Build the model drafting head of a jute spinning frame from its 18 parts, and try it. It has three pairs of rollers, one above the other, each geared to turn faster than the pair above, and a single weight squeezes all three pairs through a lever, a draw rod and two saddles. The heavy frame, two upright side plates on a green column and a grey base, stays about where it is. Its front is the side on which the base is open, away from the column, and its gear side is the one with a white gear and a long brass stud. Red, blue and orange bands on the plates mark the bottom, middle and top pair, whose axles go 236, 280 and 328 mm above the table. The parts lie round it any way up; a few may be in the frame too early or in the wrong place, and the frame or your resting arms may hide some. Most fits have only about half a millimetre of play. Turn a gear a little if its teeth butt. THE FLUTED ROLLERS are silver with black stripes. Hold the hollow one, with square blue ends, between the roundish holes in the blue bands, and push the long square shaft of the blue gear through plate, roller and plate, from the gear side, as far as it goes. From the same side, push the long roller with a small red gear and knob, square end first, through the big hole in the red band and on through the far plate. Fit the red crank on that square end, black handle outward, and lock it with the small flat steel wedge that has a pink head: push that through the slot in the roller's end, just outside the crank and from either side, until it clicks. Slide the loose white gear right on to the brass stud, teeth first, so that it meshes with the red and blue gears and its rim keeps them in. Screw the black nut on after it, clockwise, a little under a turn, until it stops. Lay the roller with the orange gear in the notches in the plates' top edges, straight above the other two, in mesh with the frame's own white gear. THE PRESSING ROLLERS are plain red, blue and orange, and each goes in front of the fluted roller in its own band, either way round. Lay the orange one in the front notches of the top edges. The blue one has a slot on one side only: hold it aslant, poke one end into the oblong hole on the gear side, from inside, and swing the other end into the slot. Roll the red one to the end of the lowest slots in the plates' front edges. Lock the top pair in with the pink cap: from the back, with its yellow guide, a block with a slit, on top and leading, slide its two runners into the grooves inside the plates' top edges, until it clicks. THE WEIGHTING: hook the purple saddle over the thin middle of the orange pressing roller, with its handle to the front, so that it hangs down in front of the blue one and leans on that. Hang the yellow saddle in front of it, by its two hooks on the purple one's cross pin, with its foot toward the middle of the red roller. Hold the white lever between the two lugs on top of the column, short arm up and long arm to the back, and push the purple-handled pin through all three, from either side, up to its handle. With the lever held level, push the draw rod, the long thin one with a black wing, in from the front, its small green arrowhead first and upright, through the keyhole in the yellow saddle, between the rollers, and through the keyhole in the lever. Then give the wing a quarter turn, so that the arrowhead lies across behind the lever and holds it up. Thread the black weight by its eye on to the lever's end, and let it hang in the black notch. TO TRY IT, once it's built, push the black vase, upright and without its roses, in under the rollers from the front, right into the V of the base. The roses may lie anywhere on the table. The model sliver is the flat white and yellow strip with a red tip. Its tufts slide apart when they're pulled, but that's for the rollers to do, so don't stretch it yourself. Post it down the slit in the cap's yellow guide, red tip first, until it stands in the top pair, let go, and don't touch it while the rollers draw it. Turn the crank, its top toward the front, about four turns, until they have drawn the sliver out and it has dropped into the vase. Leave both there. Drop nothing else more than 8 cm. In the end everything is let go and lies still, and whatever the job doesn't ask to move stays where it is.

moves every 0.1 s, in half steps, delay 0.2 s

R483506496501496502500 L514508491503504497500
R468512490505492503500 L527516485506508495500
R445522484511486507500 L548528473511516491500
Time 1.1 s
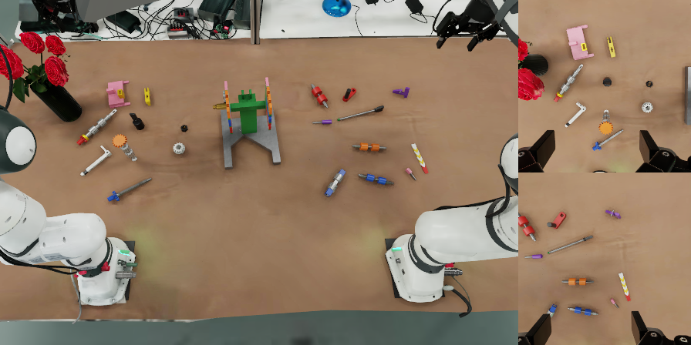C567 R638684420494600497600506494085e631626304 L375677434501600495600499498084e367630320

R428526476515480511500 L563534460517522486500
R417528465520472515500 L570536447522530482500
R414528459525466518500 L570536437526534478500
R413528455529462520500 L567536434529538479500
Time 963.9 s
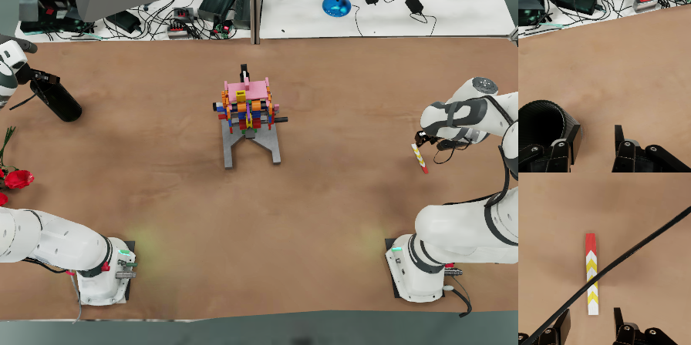C567 R654775392500600501403500478050e634628310 L323726436518585550596496472035e355627302

L414510509495480507500
L411512512494478505500
L404512512495474504500
L419510512495478504500
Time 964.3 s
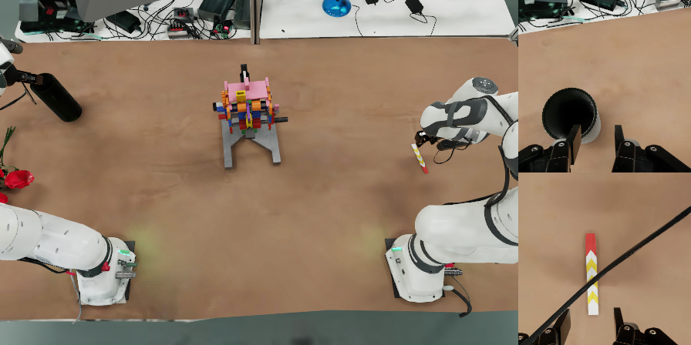C567 R654775392500600501403500478050e634628310 L311727435512586550598497480035e355627305

L428512516497480505500
L439512517497480505500
L442512517498482504500
L444512518498482504500
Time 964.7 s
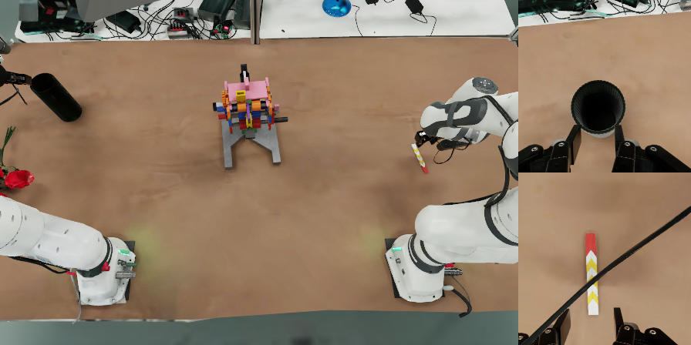C567 R654775392500600501403500478050e634628310 L301729435508586550599498489035e355628310

L450508515498484504500
L458510519499488506500
L467512520499488506500
L471514521499490506500
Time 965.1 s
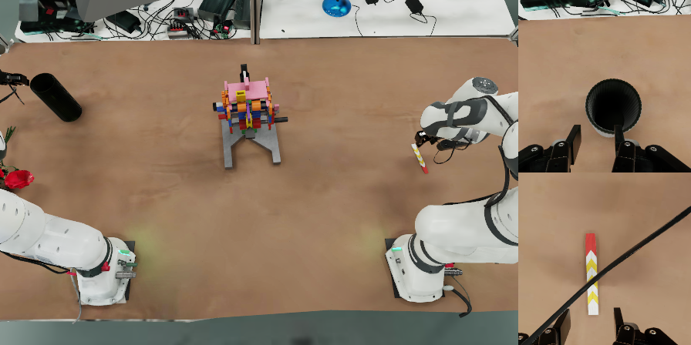C567 R654775392500600501403500478050e634628310 L296730436505587550600497495035e356629313

L471516521498490507500
L471516521498490507500
L471514521499490506500
L474510519499492506500
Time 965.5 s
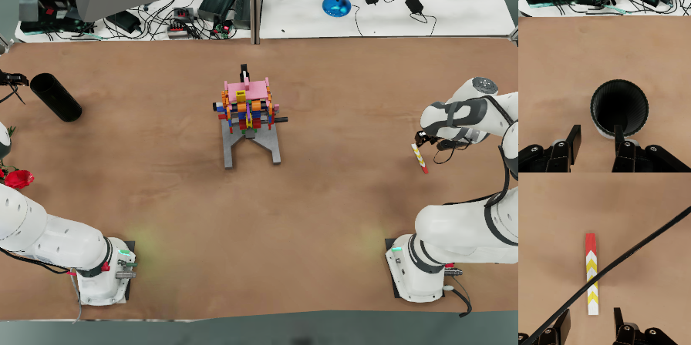C567 R654775392500600501403500478050e634628310 L295732437504587549600497498035e357630316

L477504516501494507500
L479500515501496507500
L482498513502496506500
L482498513501496504500
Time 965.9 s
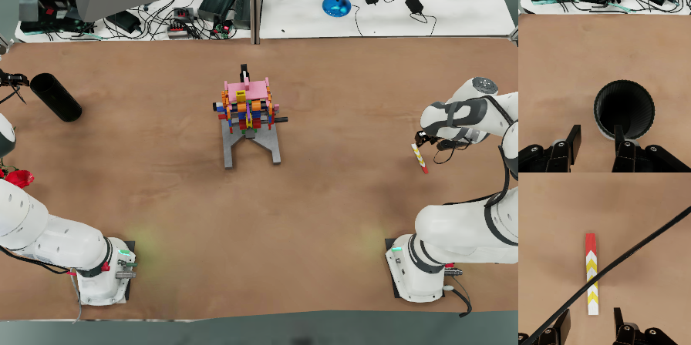C567 R654775392500600501403500478050e634628310 L294734437502587549600497500035e357630319

L483498511501496507500
L483498511501496507500
L483498511501496507500
L485500510499498506500
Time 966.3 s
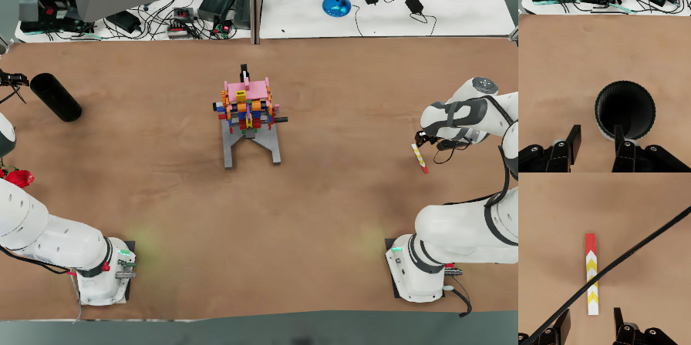C567 R654775392500600501403500478050e634628310 L294733438502587549600497500035e357630319

L485500510499498506500
L485500510499498506500
L485500510499498506500
L485500510499498506500
L485500510499498506500
L485500510
L488502507
L493502504
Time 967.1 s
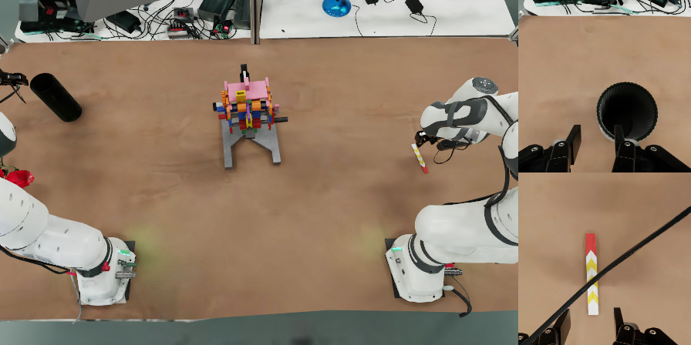C567 R654775392500600501403500478050e634628310 L293733438501587550600499500035e357630319

L494500502
L496498501
L498498501
L497498500
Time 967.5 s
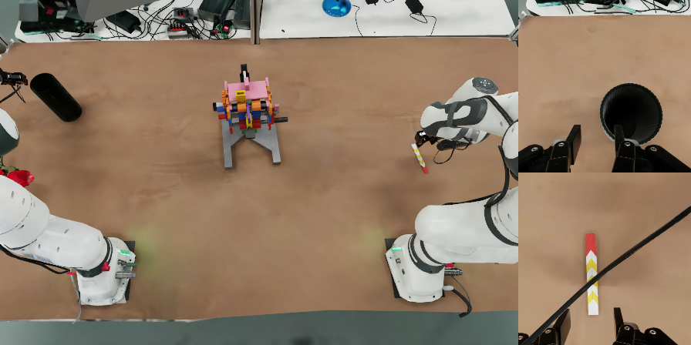C567 R654775392500600501403500478050e634628310 L292734439500587549600500500035e358631321

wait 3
L499516508
L501534517
L502552527
L501560533
L501554533
L496546529
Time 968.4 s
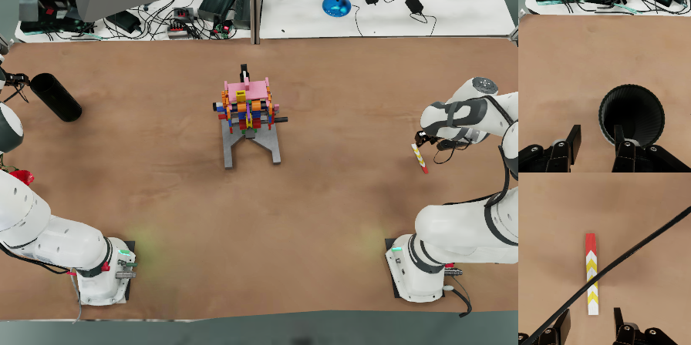C567 R654775392500600501403500478050e634628310 L293739441500587550600498502035e359632325

L495536525
L495526522
L497520518
L497510513
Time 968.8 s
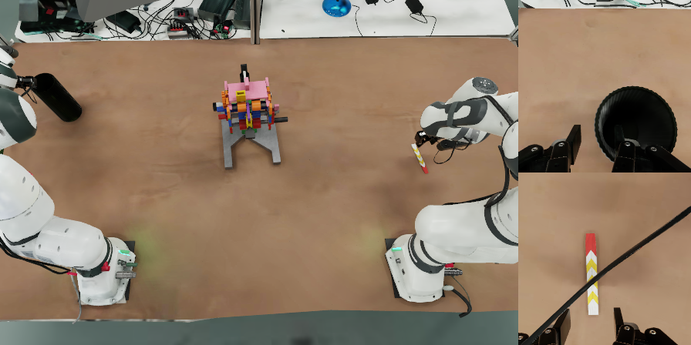C567 R654775392500600501403500478050e634628310 L293746445499587549600499502035e360636333

L497508513
L499508511
L500512513
L500514513
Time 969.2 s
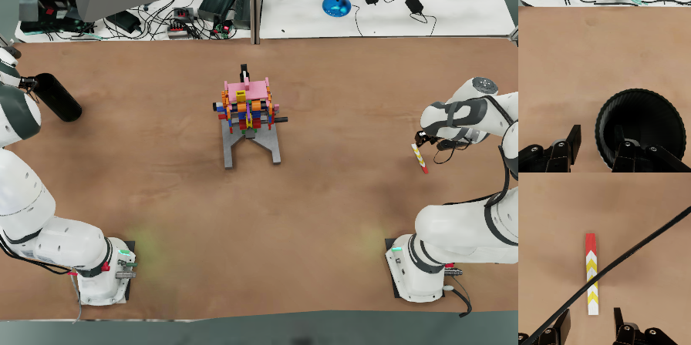C567 R654775392500600501403500478050e634628310 L292748446499587549600500502035e361637335

L499512511503502500464
L498506510501502502464
L498502507501502502465
L499498506503502500481
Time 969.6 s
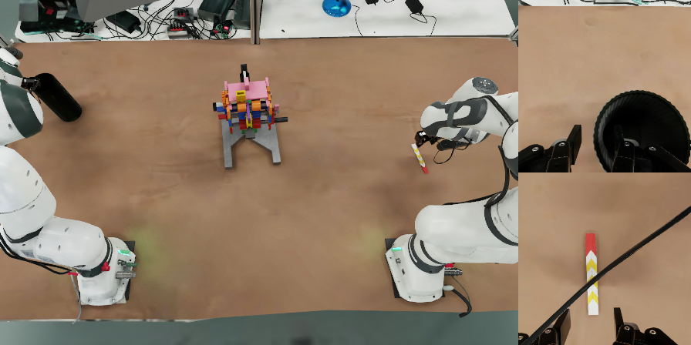C567 R654775392500600501403500478050e634628310 L292750447499587549600499502019e361638337

L500498503503502500491
L500498503503502500491
L500498503503502500491
hold
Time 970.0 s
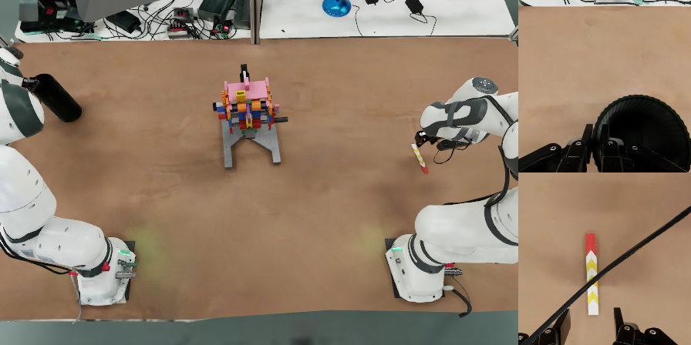C567 R654775392500600501403500478050e634628310 L292750447499587549600500502009e361638337

hold
hold
hold
hold
hold
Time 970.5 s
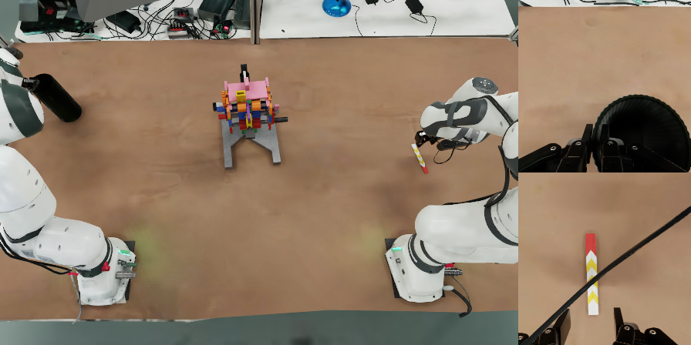C567 R654775392500600501403500478050e634628310 L292750447499587549600500502009e361638337

hold
L503498503
L503498503
L503498503
L504498502
